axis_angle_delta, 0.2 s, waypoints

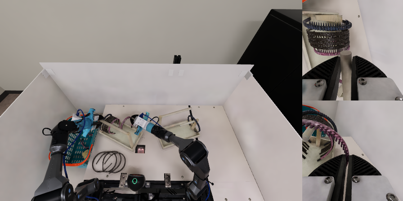R 397 89 166, 57 77 -28, 81 -46 37, 4. L 334 274 242, 63 -31 -72, 64 -31 70, 17. Camera -61 -38 923, 64 0 -77, 1 -100 1

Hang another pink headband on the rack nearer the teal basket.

right position: -0.7 2.0 -1.8; rotation: 0.80 -0.09 0.59 7.5; gripper: 0.0
left position: 0.0 0.0 0.0; rotation: -0.96 -0.12 0.27 0.1; gripper: 0.0
